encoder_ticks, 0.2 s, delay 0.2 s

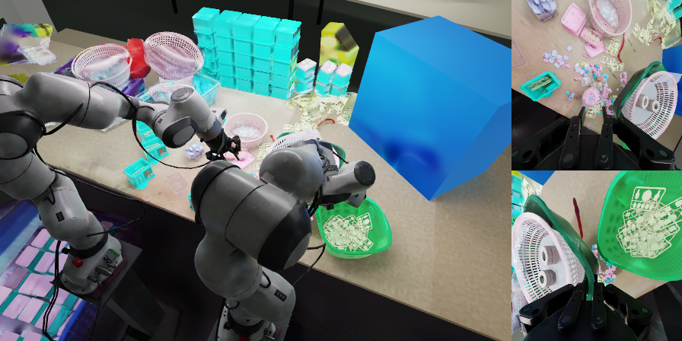R joints -9 -15 -10 -153 42 146 -3, 447 -390 203, 35 32 -88, -69 -55 -47, 12. L joints -31 -9 -9 -140 -12 152 -73, 431 -55 271, 25 -29 -92, 62 -68 38, 37. Camera -258 -435 1117, 60 25 -76, 38 -92 0
1947,1883,1934,302,2524,3704,2018,12,1698,1944,1949,459,1917,3781,1216,37

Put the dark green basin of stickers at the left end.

2028,1890,2003,300,2571,3744,2040,0,1697,1933,1953,442,1900,3814,1235,38
